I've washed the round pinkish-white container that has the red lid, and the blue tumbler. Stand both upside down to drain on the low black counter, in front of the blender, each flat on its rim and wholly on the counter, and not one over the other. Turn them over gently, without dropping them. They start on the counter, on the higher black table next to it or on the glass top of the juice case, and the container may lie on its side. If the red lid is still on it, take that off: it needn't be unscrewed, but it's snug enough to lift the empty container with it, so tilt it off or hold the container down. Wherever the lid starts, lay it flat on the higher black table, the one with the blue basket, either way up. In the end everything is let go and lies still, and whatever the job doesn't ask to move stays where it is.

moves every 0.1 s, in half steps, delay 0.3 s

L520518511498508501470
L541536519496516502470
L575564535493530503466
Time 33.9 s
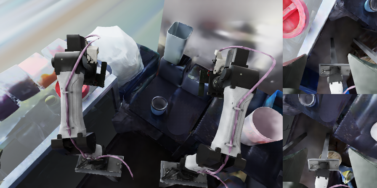C559 R578656345504588548600500492087 L451656356505588548600499493087

L596580543493536503482
L606596547491538504490
L606602542491536504500
L605602539493532503500
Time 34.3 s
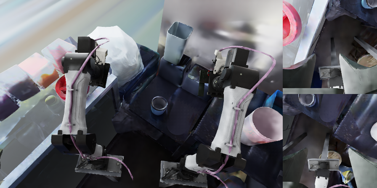C559 R578656345504588548600500492087 L462665362511589545598499478040

L603602535495530504500
L602604533499528503500
L601608530498526501500
L599610526500524500500
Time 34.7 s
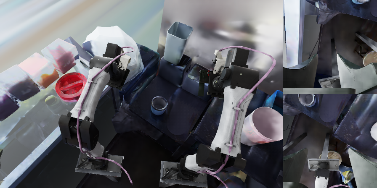C559 R578656345504588548600500492087 L480682370519590539591499458040

L601610525500524500500
L601612521502524499500
L600614519503522497500
L599616515505522496500
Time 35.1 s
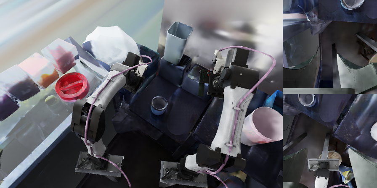C559 R578656345504588548600500492087 L498700376525589537583500444040

L599618515505522496500
L598618513506520495500
L597620511508520494500
L597620507510520493500
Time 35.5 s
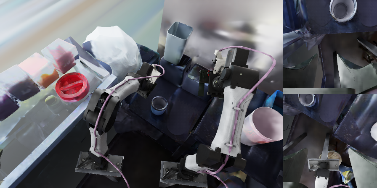C559 R578656345504588548600500492087 L513717381531587539577501436040

L597622507512522492500
L598622504514522492500
L596622505514522492500
L586598506514518492500
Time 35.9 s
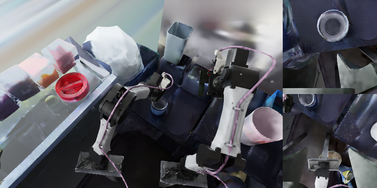C559 R578656345504588548600500492087 L532739386542580543569503428040

L580570512516516491500
L559526515513512490500
L540498517510508493500
L529484516506506495500
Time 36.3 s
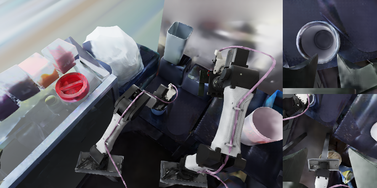C559 R578656345504588548600500492087 L544760386548576543562505422040

L527482516506504495500
L523486512505504496500
L521490508505504496500
L518492505503504497500
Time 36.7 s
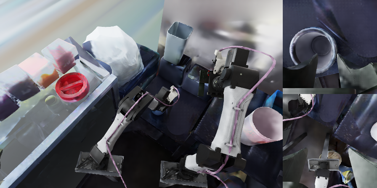C559 R578656345504588548600500492087 L546761387550575544561506421040

L513498501
L509500500
L504500498
hold
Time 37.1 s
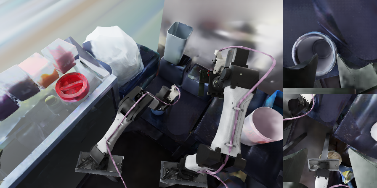C559 R578656345504588548600500492087 L548760388551573545560507421040

hold
hold
hold
L505510496
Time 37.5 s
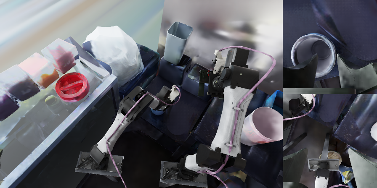C559 R578656345504588548600500492087 L549760388551573544560506420040

L509522490
L506548489
L500568491
L494570496
L491560500
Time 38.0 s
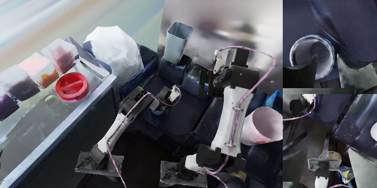C559 R578656345504588548600500492087 L550761387553572545559507420040

L495530504
L499508507
L501496508
L501496508
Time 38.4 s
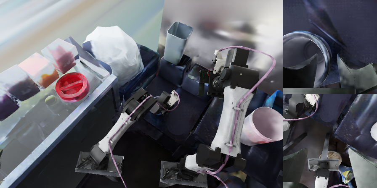C559 R578656345504588548600500492087 L550773385552574543558506419040

L498498505
L495500504
L495502502
L496502502
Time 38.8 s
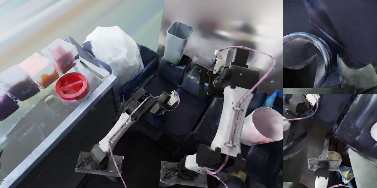C559 R578656345504588548600500492087 L551773386553573544558506419040

L496502502
hold
hold
hold
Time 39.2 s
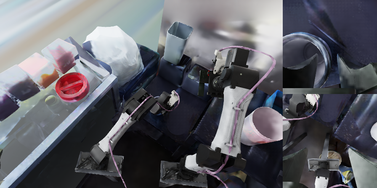C559 R578656345504588548600500492087 L551773386553573544559506419040

hold
L498502501500500500460
L498502501500500500460
L498500501500500500482
L497500499500500500494
L499500498500500500494
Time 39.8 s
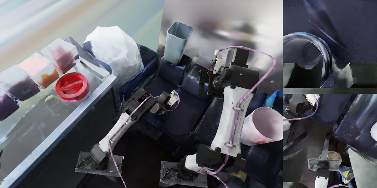C559 R578656345504588548600500492087 L550773386552573544559506420007

L501500497500500500494
L499482498
L499464498
L496436500488498488494
L490410502477494473494
L491394510463490451494
L495386522453484433494
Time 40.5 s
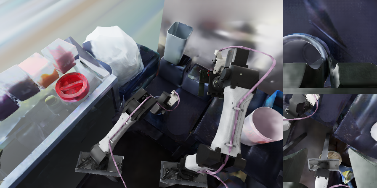C559 R578656345504588548600500492087 L550773386552574543560506420007

L499394518442482425494
L505406502437484423494
L514420492432486421494
L515434485428488423494
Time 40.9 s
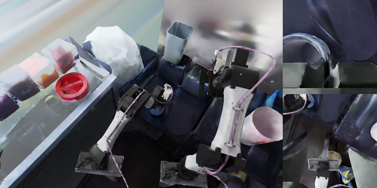C559 R578656345504588548600500492087 L545765389564569534566473430007

L508464479419490427494
L499492474412492430494
L494504476408492431494
L488504479406494432494
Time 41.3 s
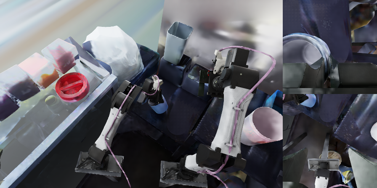C559 R578656345504588548600500492087 L545758392583549526555432452007

L489506481422500447494
L491514480437504462494
L499506483461508476494
L503500492478508486494
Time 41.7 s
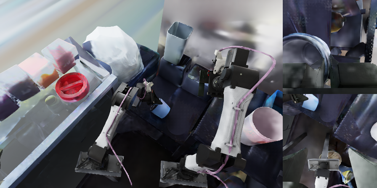C559 R578656345504588548600500492087 L543766391594528521531406487007

L502490495490508491494
L501486497495506494494
L501484497498506495494
L499484498498506495494
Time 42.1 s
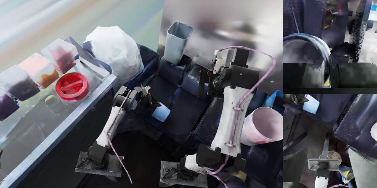C559 R578656345504588548600500492087 L543769389596524517524403502007

L499484498499506494494
L499484498499506494494
L499486498500506496494
L499488498
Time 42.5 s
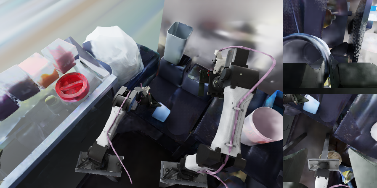C559 R578656345504588548600500492087 L543769389596523516523403503007

L498492501
L499494503
L502494504
L502496504
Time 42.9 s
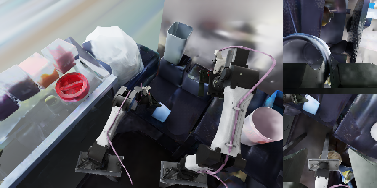C559 R578656345504588548600500492087 L543768389597521514521402503007

L501496502
L502496504
L501496502
L501496502
L501496502
L502496504
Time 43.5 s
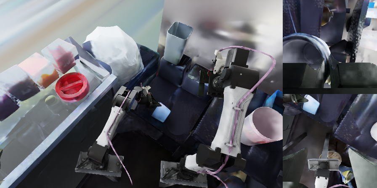C559 R578656345504588548600500492087 L543768389597521513521402503007

L501496502
R497522517494498507488 L501502502
R493546534489496516488 L501506502
R486584561480494529484 L501512502500500500508
R478608578476492539491 L501520502
R471620583476492546495 L499522498498500501514
R468620580477494547500 L496528491496500502510
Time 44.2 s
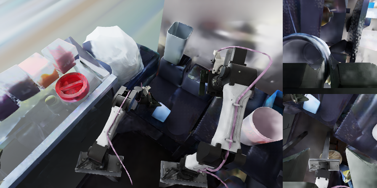C559 R577662349499590543600504493072 L543768389597521514521402502007

R464618577482498548500 L494532487495500502517
R464618575485500546500 L494534487495500502510
R462620572485504546500 L476532500495498502510
R460620568487506545500 L457530511495498502500
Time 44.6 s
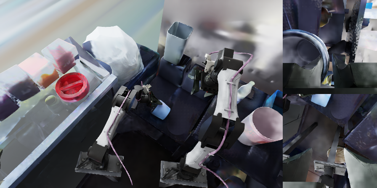C559 R575684364479594528597524495067 L544766391597520514520402501022

R459620566490508546500 L436522524497498503500
R458620563490508546500 L429512536504498505500
R456622559492510545500 L445502518522494510522
R457622561494510546500 L468490501539492513522
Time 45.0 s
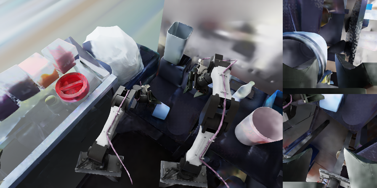C559 R571706376461590522591541491067 L539768393597521514520402505031

R455618557497510547500 L485478485548490520527
R457616556500510548500 L493468490553484525515
R461612559505512550500 L498462496556482528508
R462608558508512553500 L502464495552482529500
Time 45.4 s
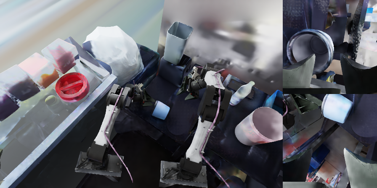C559 R566731384445582519580558484067 L530769394595523520524403497060

R468600547509512555500 L506458480558480536500
R472592536512512556500 L506450469567476542500
R478582525513512558500 L508440464573476551500
R480576520515510559500 L506438464575474556500
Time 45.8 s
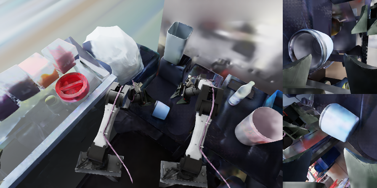C559 R560756391430568523565574481067 L528762391590527533536410475068

R485558515515508553500 L497442464578474562500
R486542513512506547500 L490446463580472567500
R491508515511504535500 L484462470575472570500
R497484519512504523500 L479472478571470571500
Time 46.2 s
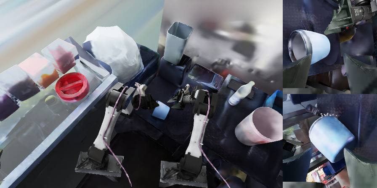C559 R558773393419551529547586481067 L532751383582531547554430453068

R503472521511502515500 L476486486571470576500
R503472516508502512500 L473494488571468580500
R504476514507500510500 L475512494567468586500
R503478512504500509500 L474526501564466590500
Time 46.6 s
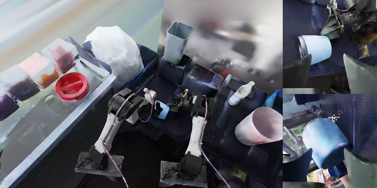C559 R556779393414538533535592483067 L535744374568534565573475437068

R503484512505500506500 L472550506555466589500
R502494504 L469568505550468587500
L463574501541470582500
R499504498 L463576495536472576500
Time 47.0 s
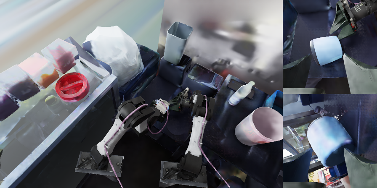C559 R556776394413535533532593484067 L539745372553532579578517440068

R499504498 L463580490532474571500
R499504498 L463586486528476568500
R499504498 L463588481526476567500
L464588479525478566500
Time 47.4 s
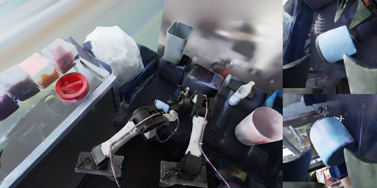C559 R557775395412533534530594485067 L540757372534531589570555454068

L466572478522480558500
L464562479517482554500
L464534483513484540500
L467514486508486527500
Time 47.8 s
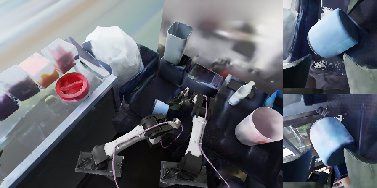C559 R557775395412533534530594485067 L540773370519526595551580468068

L470506487504490520500
L476504486504492514500
L478504486503494512500
L481506487502494510500
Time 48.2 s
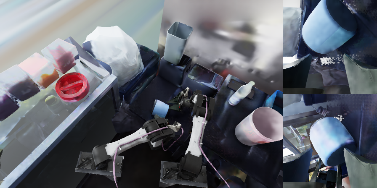C559 R557775395412533534530594485067 L538777370512525596542586473068

L484506488501494508500
L484508489501496506500
L486508493
L491506495
